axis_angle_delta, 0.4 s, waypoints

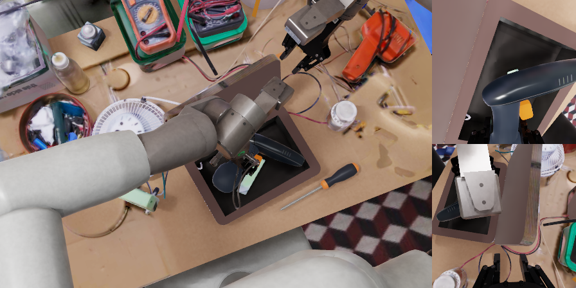R 395 -271 188, -14 56 -82, 97 25 0, 28. L 271 -105 92, -11 -6 -99, -89 -44 12, 39. Camera 139 5 1097, 18 -8 -98, -41 -91 0

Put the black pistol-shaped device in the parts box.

right position: 0.0 0.0 0.0; rotation: -0.09 -0.56 -0.82 0.1
left position: -0.1 -0.1 -4.7; rotation: -0.86 0.24 -0.46 0.3; gripper: 2.4
